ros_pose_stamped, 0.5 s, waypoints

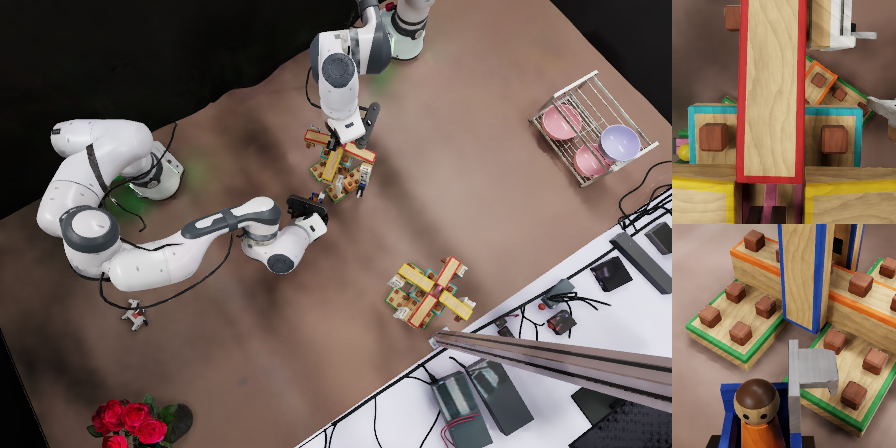R 377 -107 72, -46 54 -70, 78 63 -2, 35. L 311 32 285, -1 1 -100, 61 -79 -1, 6. Camera 724 -233 1329, -19 12 -97, 53 85 0
right_pose: {position: {x: 0.3774, y: -0.1075, z: 0.0723}, orientation: {x: -0.402, y: -0.831, z: -0.158, w: 0.352}}
right_gripper: {position: 0.0348}
left_pose: {position: {x: 0.3109, y: 0.0315, z: 0.2849}, orientation: {x: -0.947, y: -0.320, z: 0.001, w: 0.006}}
left_gripper: {position: 0.0060}

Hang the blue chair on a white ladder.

right_pose: {position: {x: 0.3563, y: -0.0770, z: 0.0776}, orientation: {x: -0.395, y: -0.784, z: -0.207, w: 0.432}}
right_gripper: {position: 0.0004}
left_pose: {position: {x: 0.3125, y: 0.0292, z: 0.2849}, orientation: {x: -0.947, y: -0.321, z: 0.001, w: -0.001}}
left_gripper: {position: 0.0000}
